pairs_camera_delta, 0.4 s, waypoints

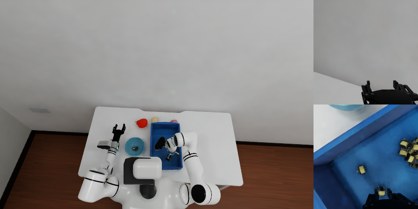R 96 395 1384, -1 53 85, 52 -72 46, 26. L -275 160 1391, 15 -80 58, 93 -9 -36, 62. Camera 1417, 1 -54 -84

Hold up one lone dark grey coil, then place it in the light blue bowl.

R: position x=+1 y=+8 z=+10 rotation rx=-0.1 ry=+0.0 rz=-0.2 grip=-4
